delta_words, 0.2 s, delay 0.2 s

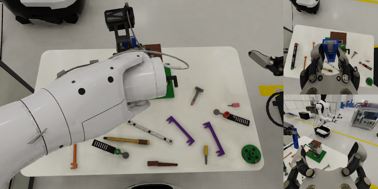R 310 415 326, -54 3 84, 84 0 54, 126. L -32 512 363, -9 64 76, 99 -5 16, 38. Camera 897, 0 92 39, 100 0 0

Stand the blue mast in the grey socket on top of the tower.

R right 0 tipaway 0 L right 30 up 5 away 35 tipaway 10 cw 2 tipleft 3 close 38
